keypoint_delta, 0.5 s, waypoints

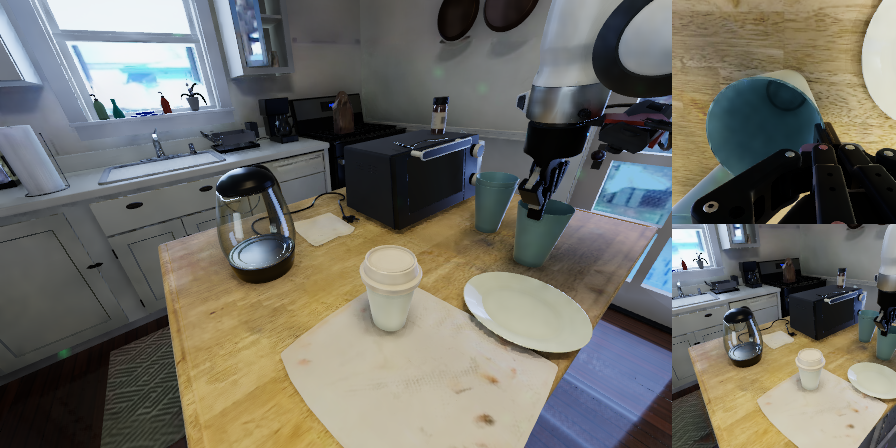R 350 226 429, 12 99 9, -81 15 -57, 2. Camera 353, -3 46 89, 100 7 0

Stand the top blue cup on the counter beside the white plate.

R500498500496501497504499502
